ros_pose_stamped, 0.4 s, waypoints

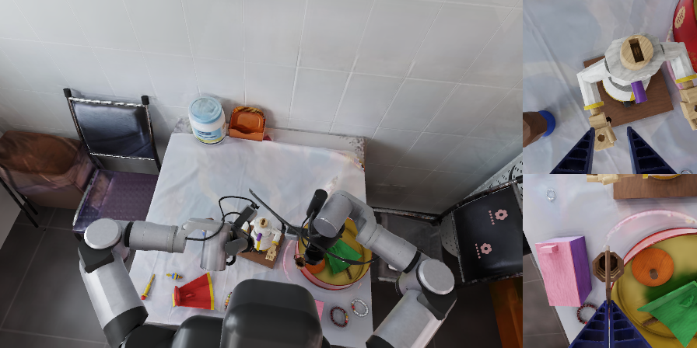R 330 -151 206, -17 15 -97, 95 -24 -20, 4. L 385 73 199, 45 -21 -87, -49 -87 -4, 32. Camera 28 0 1264, 49 3 -87, 11 -99 2
right_pose: {position: {x: 0.3299, y: -0.1513, z: 0.2061}, orientation: {x: -0.786, y: -0.608, z: 0.023, w: 0.111}}
right_gripper: {position: 0.0036}
left_pose: {position: {x: 0.3848, y: 0.0727, z: 0.1988}, orientation: {x: 0.934, y: -0.249, z: 0.251, w: 0.045}}
left_gripper: {position: 0.0321}

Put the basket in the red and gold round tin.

right_pose: {position: {x: 0.3972, y: -0.1855, z: 0.1602}, orientation: {x: -0.777, y: -0.624, z: -0.019, w: 0.079}}
right_gripper: {position: 0.0002}
left_pose: {position: {x: 0.3655, y: 0.0307, z: 0.1936}, orientation: {x: 0.944, y: -0.128, z: 0.301, w: 0.038}}
left_gripper: {position: 0.0320}
